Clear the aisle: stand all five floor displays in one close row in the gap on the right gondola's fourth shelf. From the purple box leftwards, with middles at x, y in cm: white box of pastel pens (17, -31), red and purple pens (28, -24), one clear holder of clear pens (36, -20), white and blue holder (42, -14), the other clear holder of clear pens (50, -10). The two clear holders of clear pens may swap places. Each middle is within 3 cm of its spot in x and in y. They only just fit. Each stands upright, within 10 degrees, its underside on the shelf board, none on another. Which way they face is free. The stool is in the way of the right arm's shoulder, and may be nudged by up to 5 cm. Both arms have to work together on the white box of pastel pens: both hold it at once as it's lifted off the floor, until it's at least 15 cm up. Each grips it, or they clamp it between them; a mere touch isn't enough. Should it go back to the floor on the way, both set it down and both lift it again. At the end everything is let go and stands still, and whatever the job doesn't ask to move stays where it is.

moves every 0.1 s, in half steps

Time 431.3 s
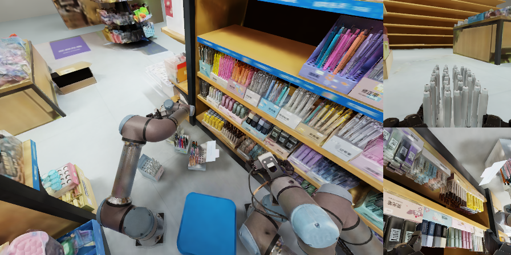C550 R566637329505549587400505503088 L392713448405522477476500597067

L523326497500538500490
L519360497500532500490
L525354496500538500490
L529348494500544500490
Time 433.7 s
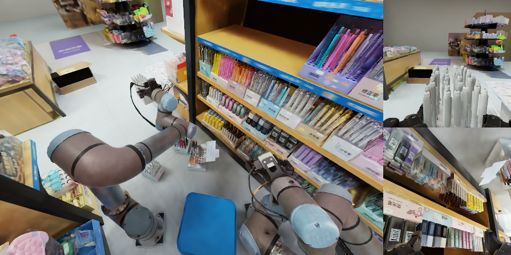C550 R566637329505549587400505503088 L423627446441521578580500560067

L587362487504570503490
L589362485504570501490
L591362483504570501490
L592360481504568501490
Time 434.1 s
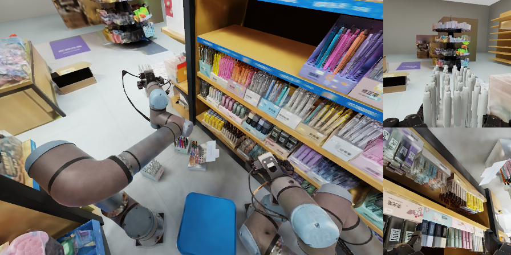C550 R566637329505549587400505503088 L434612445466520592594500535067

L592360479502568500490
L594360478502568500490
L596360478502568500490
L597360476502568500490
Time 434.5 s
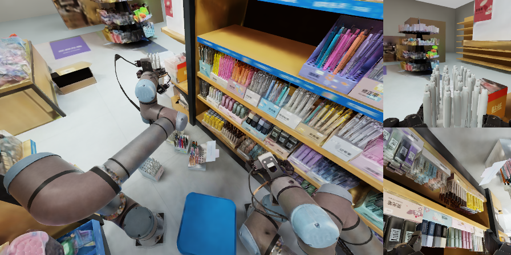C550 R566637329505549587400505503088 L444598444489520597599500511067

L597360474504570501490
L599360472504570501490
L599360472504570499490
L599358472502568498490
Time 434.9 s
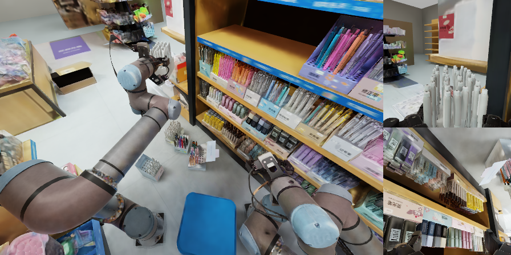C550 R566637329505549587400505503088 L458581442521520596598500479067

L599356472502568498490
L601358473502568500490
L601356473502568500490
L601354475504570501490
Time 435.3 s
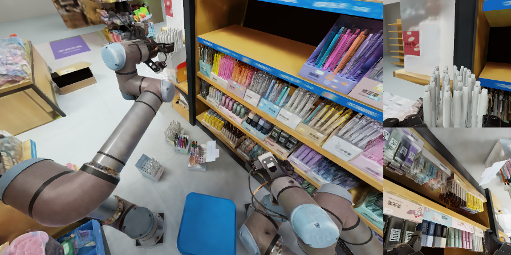C550 R566637329505549587400505503088 L469567440544520588590499455067

L601352477504570501490
L600348479504570501490
L600346481502568500490
L575380485502552498490
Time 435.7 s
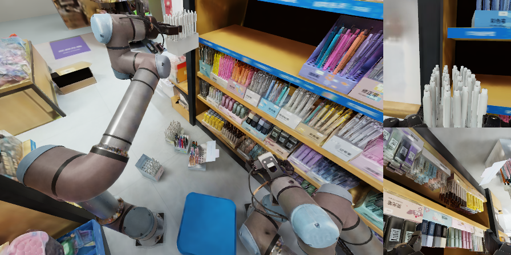C550 R566637329505549587400505503088 L483547438569520569571499429067

L550416487502536498490
L526450490502520498490
L511470492504510501490
L503482492504506501490
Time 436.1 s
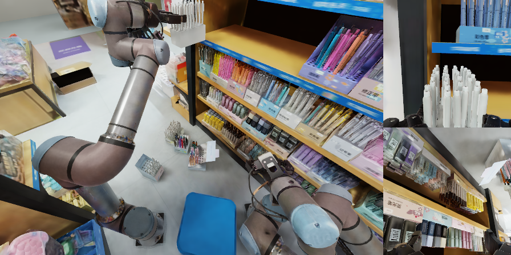C550 R566637329505549587400505503088 L488540437577520561563499422067

L501488494
L499490494
L499494496
L498498498
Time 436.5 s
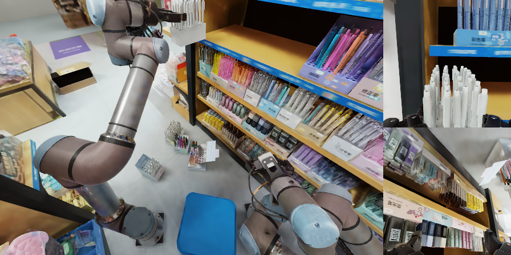C550 R566637329505549587400505503088 L488539436578519560561500421067

hold
hold
hold
hold
hold
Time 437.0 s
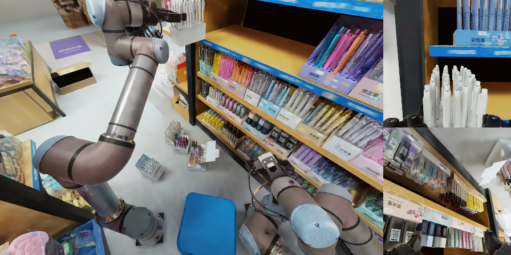C550 R566637329505549587400505503088 L488539436578519560561500421067

hold
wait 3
L512498504
L523496507498500502490
L531494511
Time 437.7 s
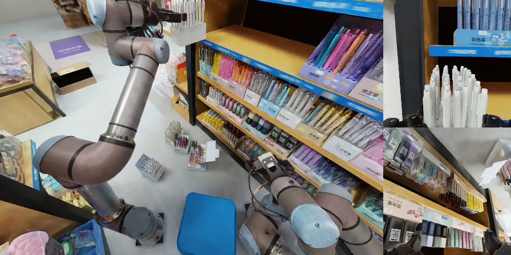C550 R566637329505549587400505503088 L489539437577519560561500421067

L537496520
L539498524
L540500528
L540502530
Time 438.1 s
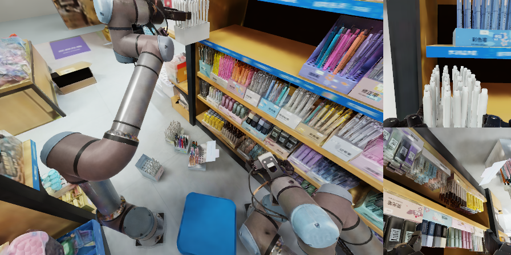C550 R566637329505549587400505503088 L493538439577520560562500421067

L540504530
L540504532
L540504532
L538504530
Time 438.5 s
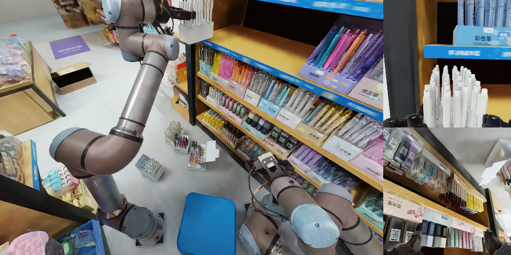C550 R566637329505549587400505503088 L498539443577520560562500421067

L538504530
L538504530
L538504530
L540504532
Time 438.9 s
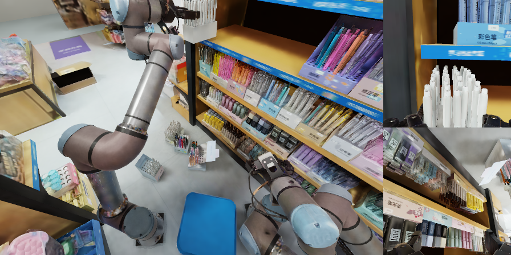C550 R566637329505549587400505503088 L502539446577520560562500421067

L540504532
L540504532
L540504532
L538504530
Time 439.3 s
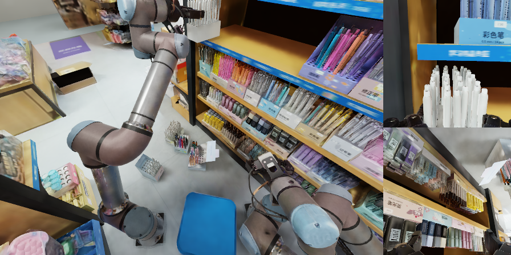C550 R566637329505549587400505503088 L507540450577520560562500421067

L533506533
L529508537
L524508540
L518510531
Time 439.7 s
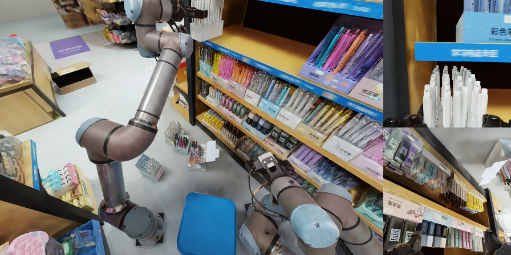C550 R566637329505549587400505503088 L511541454577520560562500421067

L511510522
L506508513500500502514
L503504507500500502507
L501502504500500500507
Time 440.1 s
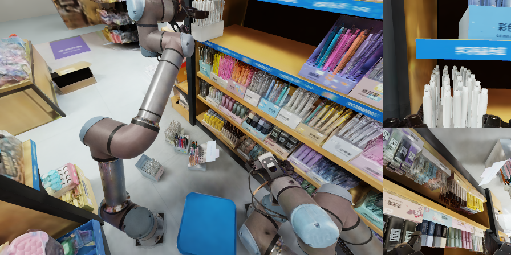C550 R566637329505549587400505503088 L511541456577521560562500421067

L502502502500500500507
L502502502500500500506
hold
hold
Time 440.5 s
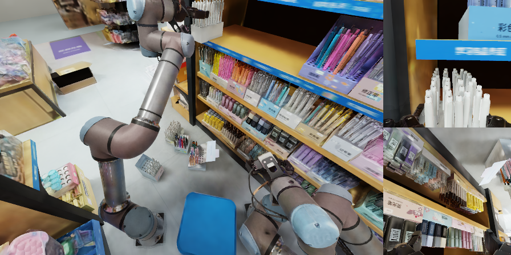C550 R566637329505549587400505503088 L512541456577520560562500421074

hold
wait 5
L489498492
L480498485
L471498477
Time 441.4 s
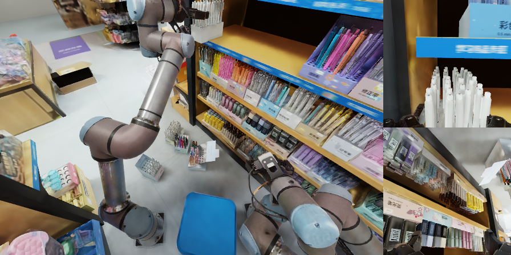C550 R566637329505549587400505503088 L512542456577521560562500421074

L464496470
L460498468
L458498467
L460498468
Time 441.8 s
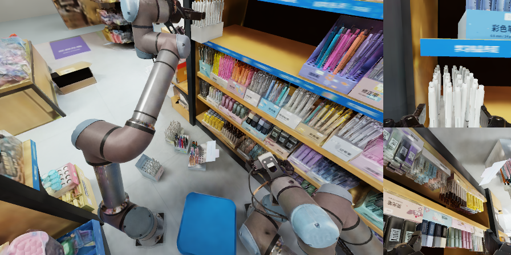C550 R566637329505549587400505503088 L507542452577521560562500421074

L469498475500500500462
L478498483500500500462
L487500490500500500462
L493500495
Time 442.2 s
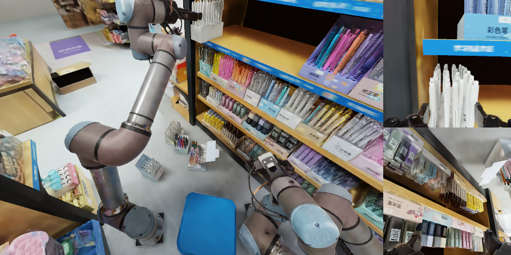C550 R566637329505549587400505503088 L504542450577521560562500421065

L496500497500500500470
L498500498500500500470
L498500500500500500470
hold
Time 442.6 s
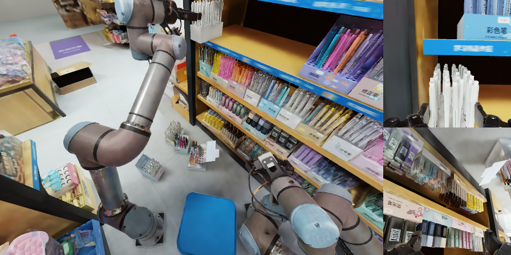C550 R566637329505549587400505503088 L503542450577521560562500421066

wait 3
L511502508
L520504515
L529508523
L536510528
L533512525
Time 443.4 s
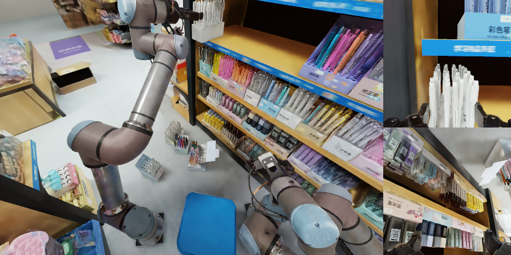C550 R566637329505549587400505503088 L506542451577520560562500421066

L534514527
L536516530
L540520532
L541522534
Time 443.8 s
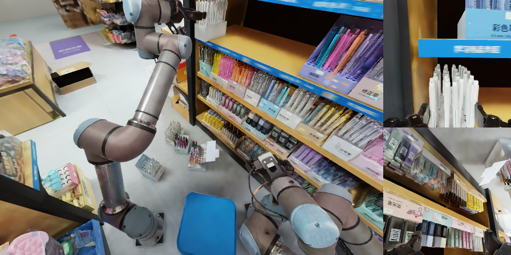C550 R566637329505549587400505503088 L509542454577520561562501421066

L538522532
L503486505
L471450479
L500500500500500500490
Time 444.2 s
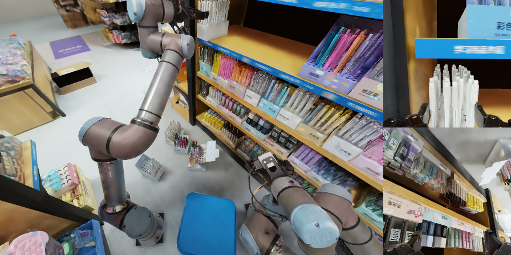C550 R566637329505549587400505503088 L511541456577520560562500421066

hold
L508506501
L508508503
L506504501
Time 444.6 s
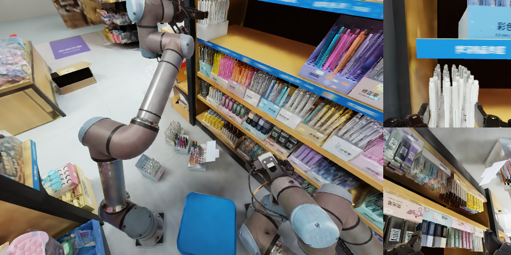C550 R566637329505549587400505503088 L511542456577520561562501421066

hold
hold
hold
hold
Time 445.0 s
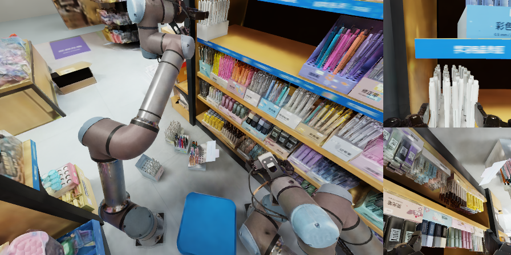C550 R566637329505549587400505503088 L512542456577519561562501421066

hold
L500500500498500502514
L500500500498500502508
L498500500498500502508
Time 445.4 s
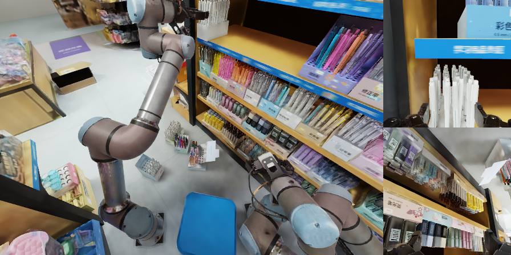C550 R566637329505549587400505503088 L512542456577519561562501421066

L498500500498500500508
L498498500500500500506
hold
hold
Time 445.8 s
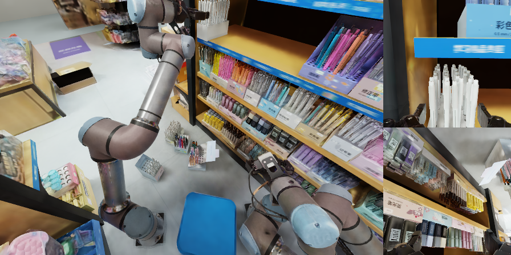C550 R566637329505549587400505503088 L512542456577519561562501421073

hold
hold
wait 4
L479466479
L454430457
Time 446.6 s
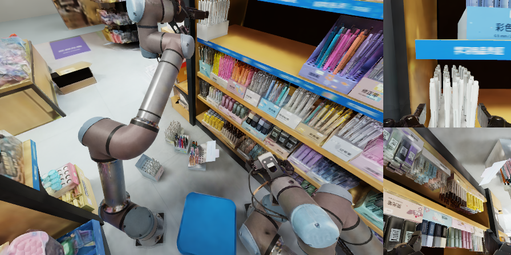C550 R566637329505549587400505503088 L511541455577519561562501421073

L434396438500500500514
L419368421500500500514
L435392434500500500514
L452424452500500500514
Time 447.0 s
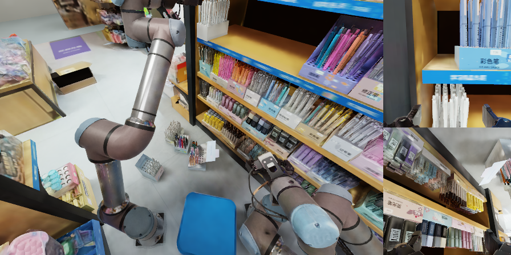C550 R566637329505549587400505503088 L503527447577520561562501421086

L474458474
L488480486
L495490493
L499496496
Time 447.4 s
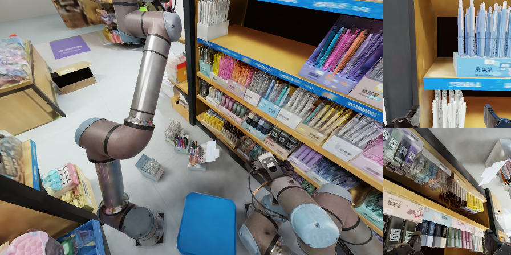C550 R566637329505549587400505503088 L500524445577520561562501421087

hold
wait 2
L500508502498500500500
L501528510491498503500
L499564520483496508500
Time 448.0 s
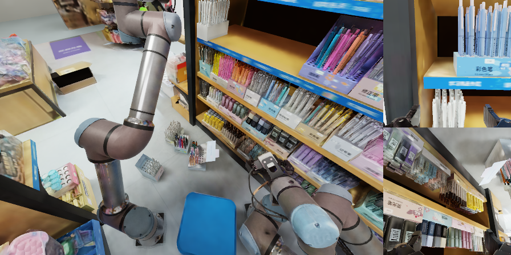C550 R566637329505549587400505503088 L500525445577521561562500421087

L497608532470492512500
L492658539459488518500
L486708540446484522500
L479756531435482529500
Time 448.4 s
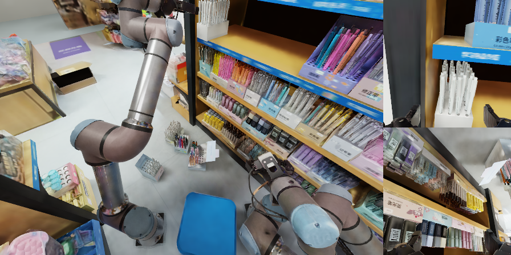C550 R566637329505549587400505503088 L499541450572535559565492425087

L481712521448486525500
L471744506441484530500
L458778484434482535500
L464728481447486529500
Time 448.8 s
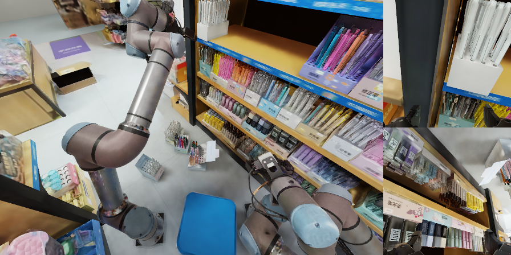C550 R566637329505549587400505503088 L496571451563557553572483433087

L448770456438484535500
L460702460456488526500
L440748430444486534500
L419788395435486543500
